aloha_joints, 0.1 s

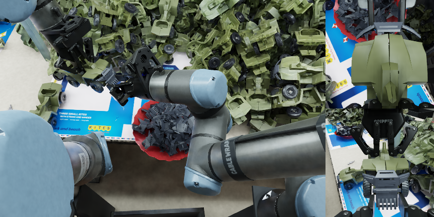R joints -6 -95 -138 24 76 8, 261 175 235, 34 81 -48, 92 -39 -1, 37. L joints -66 -65 -123 -96 76 -221, 300 268 219, -13 -31 -94, -92 39 -1, 18. Camera -118 -10 731, 53 7 -85, 12 -99 -1
[-1.155, -1.139, -2.145, -1.680, 1.334, -3.861, 0.21, -0.111, -1.666, -2.403, 0.414, 1.323, 0.142, 0.42]

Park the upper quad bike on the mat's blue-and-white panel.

[-1.155, -1.139, -2.146, -1.682, 1.333, -3.861, 0.01, -0.114, -1.679, -2.394, 0.421, 1.326, 0.138, 0.00]
